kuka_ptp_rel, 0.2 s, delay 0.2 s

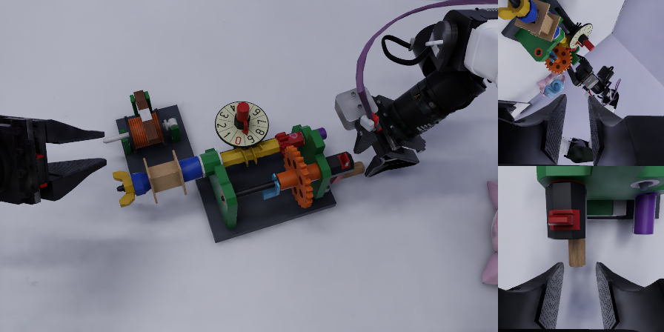R joints 4 122 91 -71 -39 -108, 361 -198 58, -19 61 -77, 95 31 1, 34. L joints -12 59 50 -35 21 -101, 274 156 230, 59 -49 -64, 75 3 66, 23. Camera 3 12 706, 47 -5 -88, -1 -100 5

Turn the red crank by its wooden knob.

R: PTP_REL {A1 0.43, A2 0.17, A3 -0.69, A4 1.26, A5 -0.09, A6 0.61}
R: GRIP(33.9)
